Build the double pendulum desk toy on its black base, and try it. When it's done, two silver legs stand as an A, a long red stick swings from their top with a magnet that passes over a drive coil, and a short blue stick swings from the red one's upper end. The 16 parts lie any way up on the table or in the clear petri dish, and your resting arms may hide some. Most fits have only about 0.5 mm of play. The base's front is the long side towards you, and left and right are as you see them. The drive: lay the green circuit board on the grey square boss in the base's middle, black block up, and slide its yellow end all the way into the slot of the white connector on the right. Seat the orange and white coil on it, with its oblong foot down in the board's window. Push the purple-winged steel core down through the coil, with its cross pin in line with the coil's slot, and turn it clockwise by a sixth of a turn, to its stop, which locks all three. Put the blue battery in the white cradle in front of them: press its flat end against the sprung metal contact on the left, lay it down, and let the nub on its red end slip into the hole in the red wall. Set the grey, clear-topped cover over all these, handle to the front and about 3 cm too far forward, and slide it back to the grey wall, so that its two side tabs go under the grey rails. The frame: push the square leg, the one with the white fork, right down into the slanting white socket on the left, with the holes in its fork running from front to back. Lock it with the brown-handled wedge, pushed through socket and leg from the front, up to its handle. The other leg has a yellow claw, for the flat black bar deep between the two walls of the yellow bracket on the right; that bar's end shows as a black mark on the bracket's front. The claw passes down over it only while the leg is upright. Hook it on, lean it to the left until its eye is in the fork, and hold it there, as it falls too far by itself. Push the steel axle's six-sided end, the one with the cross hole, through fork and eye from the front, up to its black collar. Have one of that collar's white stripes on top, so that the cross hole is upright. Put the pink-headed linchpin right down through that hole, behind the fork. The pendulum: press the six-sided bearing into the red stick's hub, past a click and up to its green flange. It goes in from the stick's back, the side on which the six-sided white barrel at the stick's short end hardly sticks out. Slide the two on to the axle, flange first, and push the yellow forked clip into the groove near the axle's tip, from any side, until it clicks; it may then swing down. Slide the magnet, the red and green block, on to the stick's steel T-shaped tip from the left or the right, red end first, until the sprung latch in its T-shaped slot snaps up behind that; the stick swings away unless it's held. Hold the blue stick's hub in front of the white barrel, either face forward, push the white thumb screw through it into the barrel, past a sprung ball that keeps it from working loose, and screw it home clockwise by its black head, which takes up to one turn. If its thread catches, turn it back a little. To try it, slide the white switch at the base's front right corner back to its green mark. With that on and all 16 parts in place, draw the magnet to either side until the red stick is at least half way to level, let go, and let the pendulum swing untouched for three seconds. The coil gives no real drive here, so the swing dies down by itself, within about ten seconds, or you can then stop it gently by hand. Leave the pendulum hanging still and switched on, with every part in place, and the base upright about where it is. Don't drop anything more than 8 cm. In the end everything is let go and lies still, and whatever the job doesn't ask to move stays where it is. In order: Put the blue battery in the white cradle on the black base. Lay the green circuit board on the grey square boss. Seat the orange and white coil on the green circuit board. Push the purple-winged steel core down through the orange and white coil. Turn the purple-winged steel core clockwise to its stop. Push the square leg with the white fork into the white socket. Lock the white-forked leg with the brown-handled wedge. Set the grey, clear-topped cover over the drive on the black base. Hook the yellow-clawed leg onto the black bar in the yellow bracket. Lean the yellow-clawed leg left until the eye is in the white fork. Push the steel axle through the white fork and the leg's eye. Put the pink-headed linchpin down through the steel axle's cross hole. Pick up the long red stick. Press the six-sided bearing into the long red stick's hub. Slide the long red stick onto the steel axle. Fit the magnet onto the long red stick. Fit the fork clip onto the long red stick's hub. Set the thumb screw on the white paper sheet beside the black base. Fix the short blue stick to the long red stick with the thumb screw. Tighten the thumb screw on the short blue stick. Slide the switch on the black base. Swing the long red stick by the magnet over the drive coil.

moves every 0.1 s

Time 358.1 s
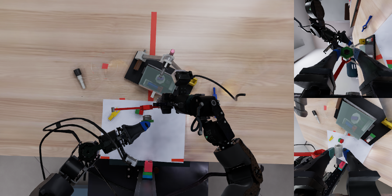C585 R507769273447584512585553508022e562729220 L500760256591503542497600500034e426728197

L500498504
hold
hold
hold
hold
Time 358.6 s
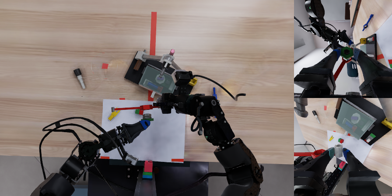C585 R507769273447584512585553508022e562729220 L500759257590502543497600500034e427728197

hold
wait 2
L499501502499501501490
L498503504499503501490
L497504506499503501490
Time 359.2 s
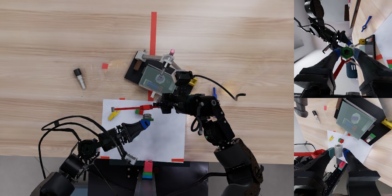C585 R507769273447584512585553508022e562729220 L500760257591504540496600499034e427728198

L498502506
L500500503
hold
hold
hold
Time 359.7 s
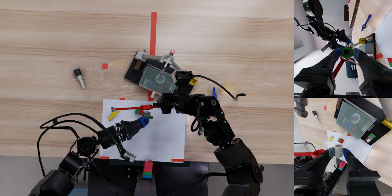C585 R507769273447584512585553508022e562729220 L499761258592504540496600499034e427729199

hold
hold
hold
L500499502500499500490
L500498505500497499490
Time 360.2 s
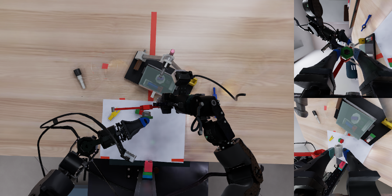C585 R507769273447584512585553508022e562729220 L499761259592504540496600499034e427729199

L500498504
L500499502
hold
hold
L500498501
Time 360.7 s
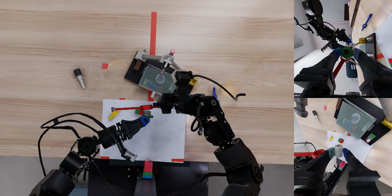C585 R507769273447584512585553508022e562729220 L500761259591504541496600498034e427729199

L500497501501500499490
L500497501
L499499501
hold
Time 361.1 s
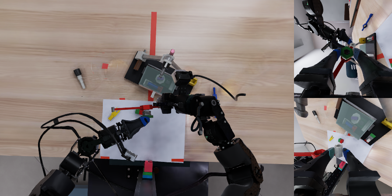C585 R507769273447584512585553508022e562729220 L500760259591503541497600498034e428729199

hold
L500500501500499500490
hold
L500501501
L499502502
L500501503
L500500503
L500500503e505504496
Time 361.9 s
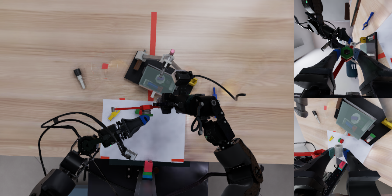C585 R507769273447584512585553508022e562729220 L499760260591503541497600499034e428729200

L500501503e506504495
L499501503
L500501501
L500501503
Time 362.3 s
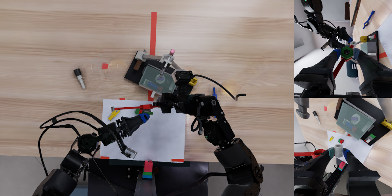C585 R507769273447584512585553508022e562728220 L499760262591503542497600499034e429730199

L500501505
L500501504
hold
hold
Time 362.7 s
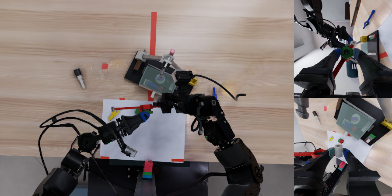C585 R507769273447584512585553508022e562728220 L499760262591503542497600499034e430731200

hold
L499500503
L499500506
L500500508
L499500510
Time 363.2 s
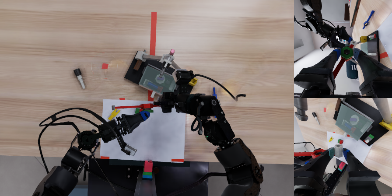C585 R508769274447584513585552507022e562728220 L500760263592503540497600499034e430731201

R499499498 L499500511
R499500498 L498499511
R499500498 L498499508
R498499498 L497500506
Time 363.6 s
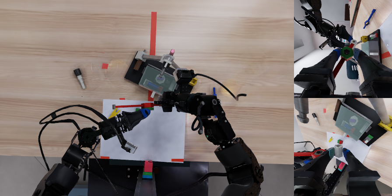C585 R508769275448584514585552507022e563728220 L500760265592503539497600499034e431731202

R498499498 L497500506
R499500498 L497500505
R499500498 L497500506
R499500498 L497500506
R499500498 L497500505
R498500498 L497500505
R503489503504500499490 L497500505
R507479508510500498490 L497500505
R509470512515500498490 L496503505499497501490
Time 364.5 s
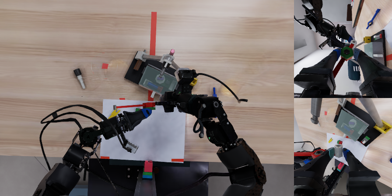C585 R510765276450584519586549511022e565727220 L502757265592498539501600503034e432732203

R510466515517501498490 L494508505497497503490
R508473513513501499490 L491515504495497505490
R511471516516501498490 L488520504494496507490
R515465520521502497490 L487525504493496508490
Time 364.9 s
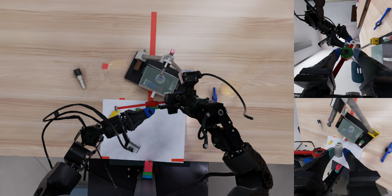C585 R513757277452582530588545519022e569726217 L504751266592491537507599508034e432732203

R518462522525503496490 L486528504491495509490
R521463523527503496490 L483533504490495511490e499500493
R523466522527504495490 L482537504489495512490e499500492
R525467523528506495490 L480540504488494512490
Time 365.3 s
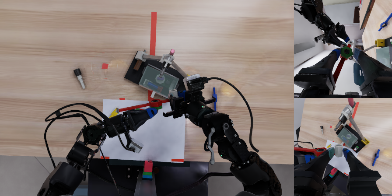C585 R516750278453576545588538529023e573724212 L505749265593487535510599510036e434733203

R528468524529507494490 L478541505488493513490
R518474513525504497490 L487523497494498507476
R516487504520503496490e506499475 L505494496502502497500
R519486506521504496490e505497475 L506492498502501497500
